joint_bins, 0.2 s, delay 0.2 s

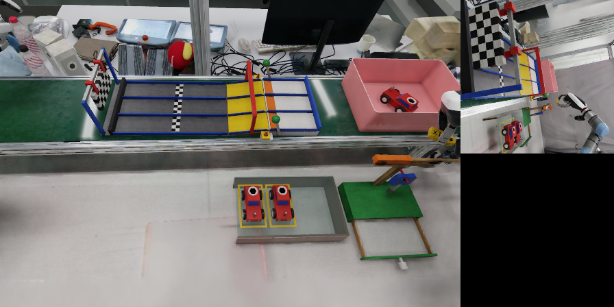R joints 58 -94 134 -95 64 -255, 531 -643 313, -2 -8 -100, 81 -58 2, 33, tips -20 114 195, -19 162 196, -17 126 121, -38 126 106, -58 118 91. L joints -73 -110 -99 8 89 16, 772 412 476, 5 -99 15, 100 5 0, 55, tips 6 101 198, 2 170 198, 8 123 121, 30 123 107, 51 116 93. Camera 183 -26 823, 52 -8 -85, -7 -100 5

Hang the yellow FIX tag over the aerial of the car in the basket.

154 143 93 184 175 92 0 128 128 128 128 128 128 128 128 128 128 128 128 128 128 128 128 128 128 128 128 128 155 128 128 128 128 128 128 128 128 128 128 128 128 128 128 128
